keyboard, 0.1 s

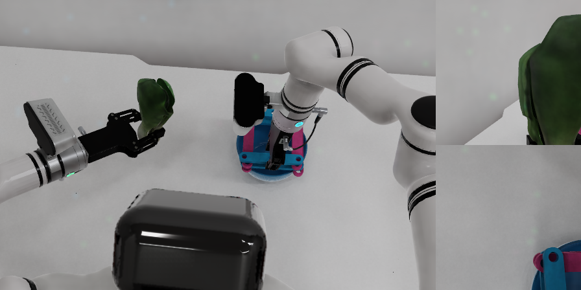R 103 929 472, -12 99 0, 6 0 100, 33. L -123 849 494, 77 31 56, 58 0 -81, 41. Camera 1055, 0 88 47, 100 0 0

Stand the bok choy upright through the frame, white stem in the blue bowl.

R> a1 r9 s1 x1 L> x19
